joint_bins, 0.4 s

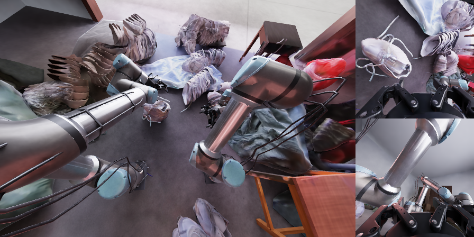R joints 58 -46 111 -30 -71 -35, 283 -186 379, -48 68 55, 87 37 32, 87. L joints 67 -77 116 -137 -122 -226, 487 56 331, -8 -55 -83, 38 -79 48, 88. Camera 84 2 953, 35 -6 -93, -7 -100 3

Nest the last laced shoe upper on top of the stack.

128 128 128 128 128 128 254 128 127 127 130 128 128 254
